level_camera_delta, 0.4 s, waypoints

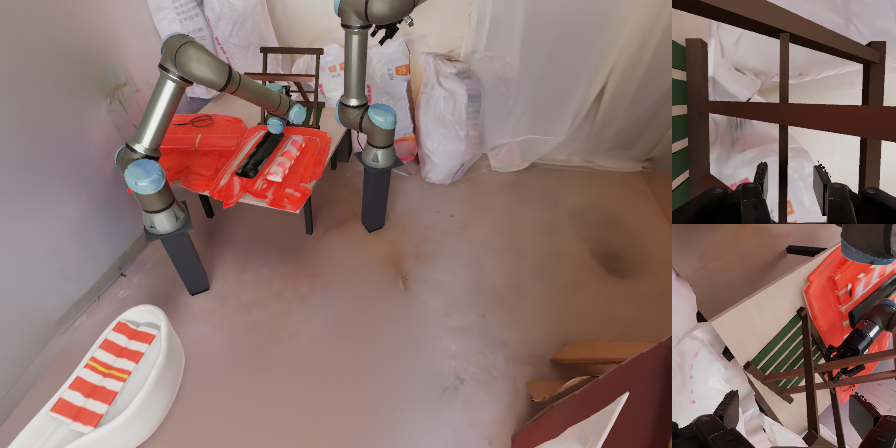R 177 595 1750, -66 74 -14, -51 -58 -64, 87. L -234 802 1675, 9 -1 100, -1 -100 -1, 40. Camera 1372, 0 72 70, 100 1 0

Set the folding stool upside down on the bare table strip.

R500500500500500500501 L502502532500500500499
